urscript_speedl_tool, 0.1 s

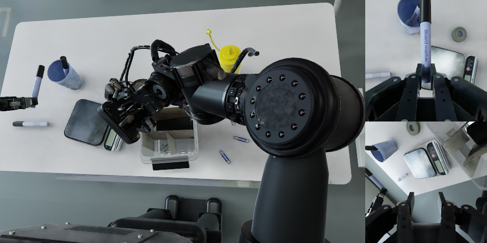R -254 603 186, -63 77 5, 56 50 -65, 43. L -541 648 249, 22 90 38, 98 -20 -10, 15. Camera 851, -16 95 25, 99 16 0

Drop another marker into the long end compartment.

speedl(in_tool([-0.013, 0.000, -0.003, -0.04, 0.01, -0.12]), a=5) # right
rq_move(129) # right
speedl(in_tool([-0.028, 0.093, -0.008, -0.12, -0.10, 0.22]), a=5) # left
rq_move(255) # left
